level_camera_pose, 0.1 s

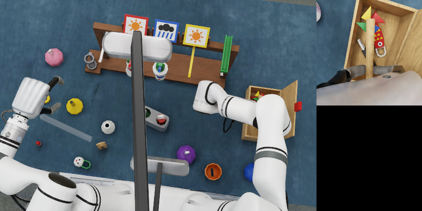R 349 1269 291, 0 100 1, 99 0 11, 12, tips 0 97 118, -16 110 148, -14 79 81, -30 80 71, -46 83 61. L -293 1114 335, 62 73 27, 20 -49 85, 54, tips 2 82 134, 19 131 150, 18 80 81, 34 81 71, 54 79 71. Camera 1354, 0 97 26, 100 0 0
R587817323500600501599500511012t500500500i500500500m500500500r500500500l500500500 L427778334562573527520451585054t500500500i500500500m500500500r500500500l500500500

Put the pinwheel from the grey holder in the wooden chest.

R587819323501600501599499512000 L427778334562573527520451585060t500501499i500499500
